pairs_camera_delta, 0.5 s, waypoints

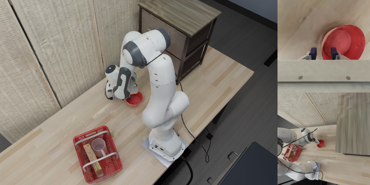R -86 36 1547, 25 57 78, 97 -14 -21, 35. Camera 1315, 0 -59 -81

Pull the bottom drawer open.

position x=+35 y=-89 z=-37 rotation rx=+5.1 ry=+2.3 rz=-17.3 grip=+1
